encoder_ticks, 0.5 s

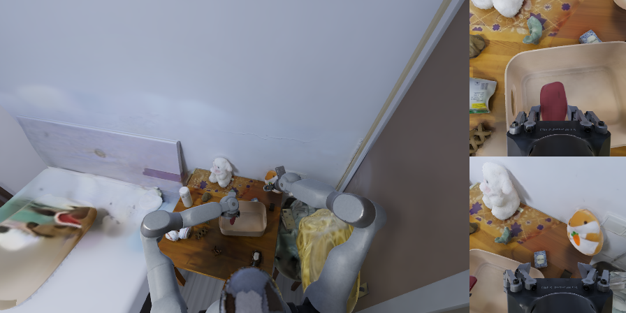R joints -110 -66 51 91 151 -23 10, 647 -220 318, 53 11 -84, 19 -98 -1, 80. L joints -26 -66 82 -86 -150 29 -54, 570 12 155, 32 -8 -94, -24 -97 0, 44. Camera -63 31 1343, 69 -4 -72, -8 -100 -2
791,1295,2628,3088,3768,1787,2161,80,1754,1294,2976,1075,345,2373,1432,44

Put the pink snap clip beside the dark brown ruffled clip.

791,1295,2628,3088,3768,1787,2161,80,1753,1330,2941,923,324,2292,1345,0
